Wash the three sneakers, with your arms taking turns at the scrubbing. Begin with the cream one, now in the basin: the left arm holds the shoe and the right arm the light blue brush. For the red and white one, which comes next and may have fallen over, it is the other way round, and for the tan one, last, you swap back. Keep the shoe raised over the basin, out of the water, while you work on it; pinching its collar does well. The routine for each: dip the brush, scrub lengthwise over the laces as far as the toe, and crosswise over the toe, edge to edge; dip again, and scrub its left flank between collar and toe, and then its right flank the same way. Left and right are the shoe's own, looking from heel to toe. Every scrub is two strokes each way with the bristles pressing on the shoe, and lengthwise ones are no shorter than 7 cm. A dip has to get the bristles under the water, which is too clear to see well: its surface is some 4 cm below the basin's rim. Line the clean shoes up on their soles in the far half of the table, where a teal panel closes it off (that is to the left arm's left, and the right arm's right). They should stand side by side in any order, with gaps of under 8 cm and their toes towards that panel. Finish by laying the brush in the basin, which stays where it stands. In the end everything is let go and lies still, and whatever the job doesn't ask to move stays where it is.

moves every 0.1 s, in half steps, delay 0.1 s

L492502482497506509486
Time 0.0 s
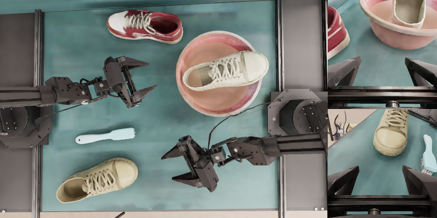C588 R502690210414536463454479586070 L492691283589533530535492407069

L483506464491512518486
L476498447489518524492
L473492437489522526500
L470492428490522528500
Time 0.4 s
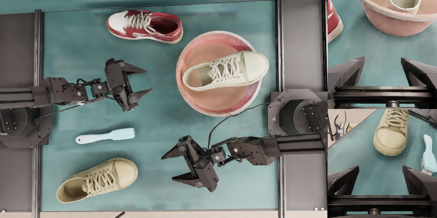C588 R502690210414536463454479586070 L488694277586546522530490405056

L466496422493522531500
L465496420495520532500
L463496419495518532500
L474494442497512520500
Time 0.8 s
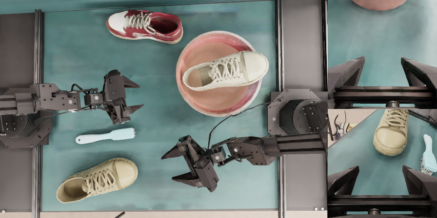C588 R502690210414536463454479586070 L482696264576564509521489403056

L476492443500510519500
L478492441500510519500
L485490452504506514500
L494484462508508507500
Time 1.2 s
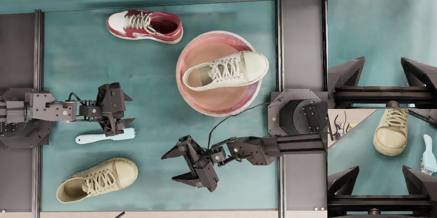C588 R502690210414536463454479586070 L475698254566575503519487403056

L492480457510510508500
L488482445508510513500
L485484440505508515500
L495484460504506506500
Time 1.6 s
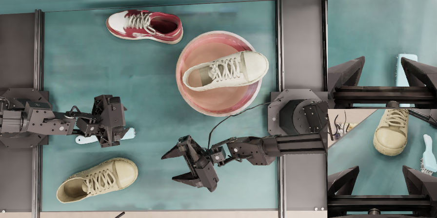C588 R502690210414536463454479586070 L471699246557582503516493402056

L498484470503504503500
L501482473504502501500
L500482470503502503500
L500484470
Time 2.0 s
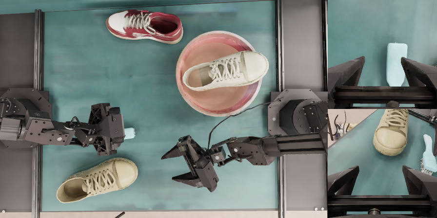C588 R502690210414536463454479586070 L467700241552585504515496401056

L504484476502502501500
L505482480
L505482479503502499500
L505484480
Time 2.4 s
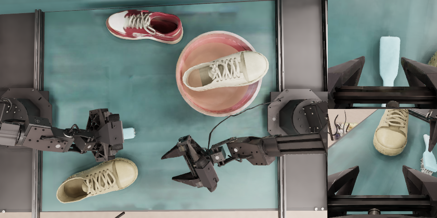C588 R502690210414536463454479586070 L466700237549587505515497401056

L507484479503504499500
L509484486
L512484491
L511486493
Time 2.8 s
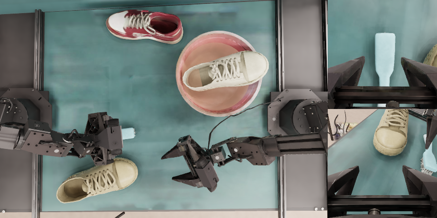C588 R502690210414536463454479586070 L465700235548588506514499401056

L513484494
L513484494
L515484495
L510488495
L506492496
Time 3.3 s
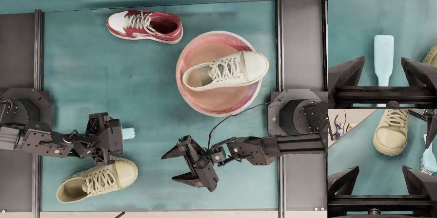C588 R502690210414536463454479586070 L466699235549587505514498401056

L503494499
L502496501
hold
hold
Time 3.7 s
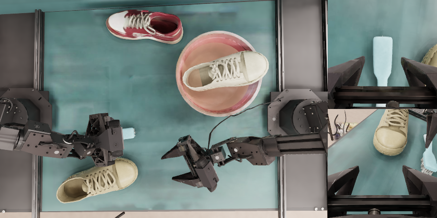C588 R502690210414536463454479586070 L466698234549587505514498401056

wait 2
L502516501
L503532503500498500500
L499536504
L492542504
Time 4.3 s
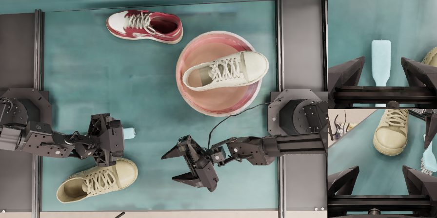C588 R502690210414536463454479586070 L468699234552586505514497401056

L487546506502498507500
L487544506502500507500
L485538505502500507500
L485536507502498507500
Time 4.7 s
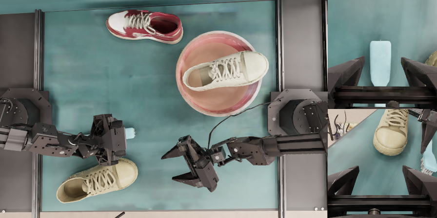C588 R502690210414536463454479586070 L468702234552585505514497401056

L485536505500498506500
L485538505502500507500
L485532507502500507500
L485530507502500507500
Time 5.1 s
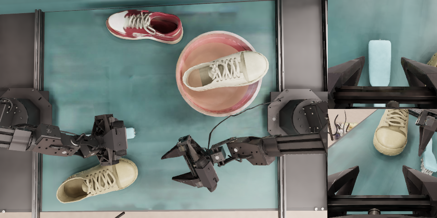C588 R502690210414536463454479586070 L469705233552586505514497401056

L482528508502498507500
L482526508500498506500
L482522508500498506500
L485520507500498506500
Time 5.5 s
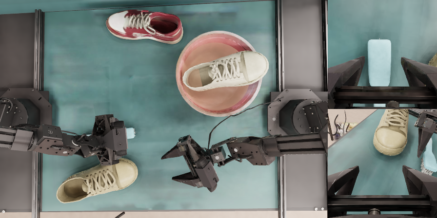C588 R502690210414536463454479586070 L468706233552586504513497401056

L484522509502498507500
L484522509502498507500
L488516509
L492508506
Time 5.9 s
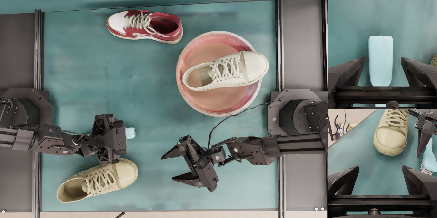C588 R502690210414536463454479586070 L467708234550586505513498401056

L497504503
hold
hold
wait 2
L500500500500498500460
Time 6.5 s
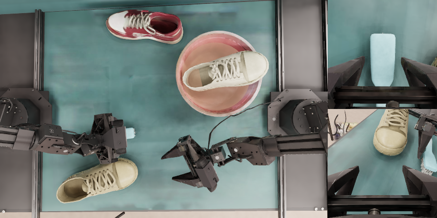C588 R502690210414536463454479586070 L466709234549587505513498401056

L500500500500498500460
L500500500500500500460
L501500498500502500469
L501500498500502500470
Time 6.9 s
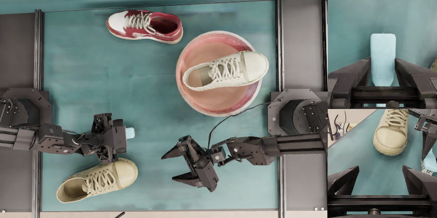C588 R502690210414536463454479586070 L466709234549587505514498401030

L501500498500500500470
L500500500500500500470
R501498504498502495486 L500490500
R499494510494504487486 L500484500
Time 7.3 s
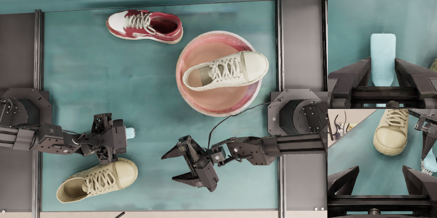C588 R502690210415537463454480586067 L466709234549587505514498401030

R497486516490508481492 L502466501
R493472521488510481500 L505448498
R491464520488512479500 L518438498498492495490
R492462523489516477500 L525438501495486496490
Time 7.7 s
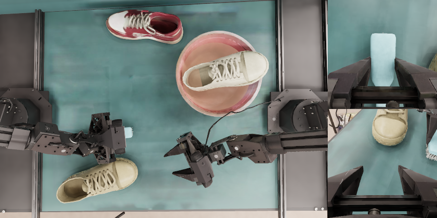C588 R503691213419547465456491589056 L465706235546588506514500401030

R495460521490520475500 L533444503494480498490
R495460520490522475500 L538448507494476498490
R496460518492524476500 L543452509494472498490
R497462520495526477500 L547458512496468501490
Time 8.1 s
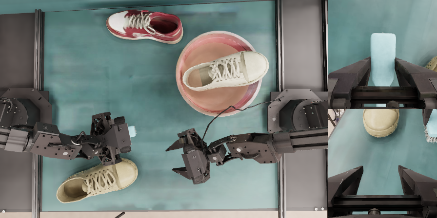C588 R504689217424558470466503594056 L468700236544589509523499403030

R501462515497530480500 L548468513495464502490
R506464508496534482500 L552470514496462501490
R508466501499536485500 L555474513497460501490
R510466497504534489500 L555476513499460502490
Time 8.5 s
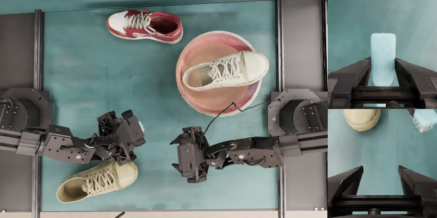C588 R506687222431571486491511599056 L476695238538591517546497411030

R512470496505536491500 L557478514500458500490
R513474494506538494500 L558480516501456498490
R516478491507540498500 L558484516503456499490
R519486488509540499500 L557488514503458499490
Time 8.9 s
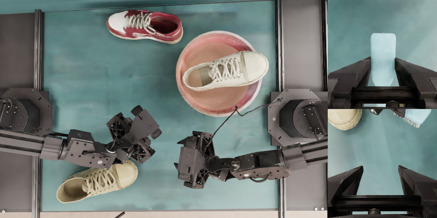C588 R509685223436577505518508598056 L484694241530592527568499427030

R520494486510540501500 L555492513503458497490
R522498487512542502500 L555494513504456495490
R524500485511542504500 L553496512506456496490
R525502483511540506500 L553498512506456496490
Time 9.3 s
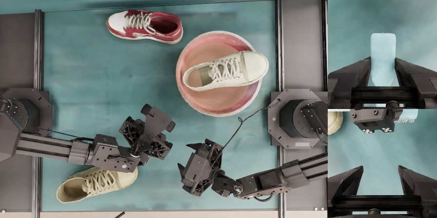C588 R515686222442577526544503590056 L493697243520591535585501448030

R527504484513540507500 L549502511508456494490
R527506484513540507500 L547502510508458494490
R515498486508526507500 L533496508505472493490
R515498488508524507500 L529494508505476493490
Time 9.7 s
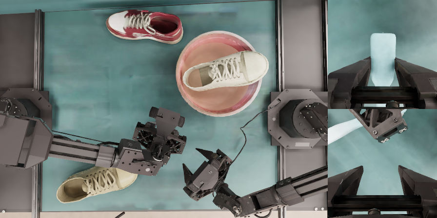C588 R520689220449573545565499576056 L499701244510590543596503472030

R515500488508524507500 L531492507505476491490
R517502487508524507500 L531494507505476493490
R511496487506516506500 L525486507505482493490
R508494490504514506500 L521484505503486492490
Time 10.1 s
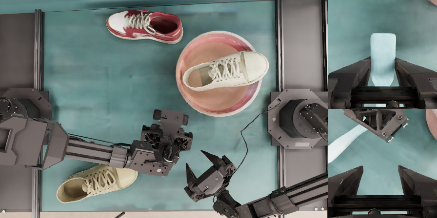C588 R523691219454570554575498567056 L502704245505589546599503484030

R508496490504514506500 L520484505503486492490
R510498489504516506500 L521486505503484492490
R510496489504516506500 L521486505505482493490
R510496489506516506500 L521486505505482493490
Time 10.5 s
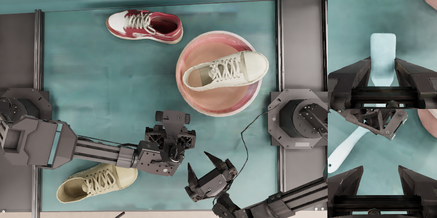C588 R526692219459568561581498558056 L505706245501588548600502494030

R505494491504512506500 L517482506503488492490
R501492490502504505500 L513478505503496492490
R499490491 L511474504500498494490
R498490493 L511476504500498494490
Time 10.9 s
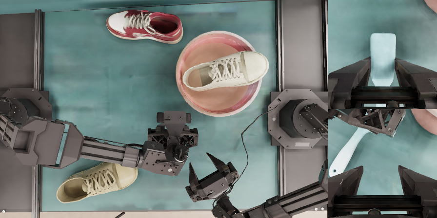C588 R527693218462566564585497553056 L506707246498587549600502500030

R498490493 L511474504500498494490
R498490493 L508474503502498494490
R496490492 L508478503
R497494497 L506482502
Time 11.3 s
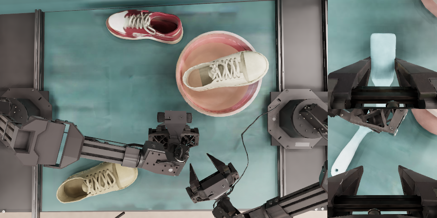C588 R527692218461566564585498553056 L506706246499587550600501500030

R498496499 L504484499
L504486501
L502490501
L501490498
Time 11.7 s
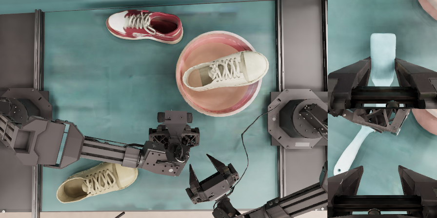C588 R527692217461566564585498553056 L507705246499587550600501501030

L501492498
L500496500
hold
hold
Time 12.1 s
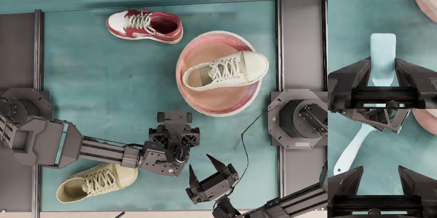C588 R527691217461565564585499553056 L507704246500587550600500501030

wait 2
L501510498
L501518498
L501520498499500502490
L498520499
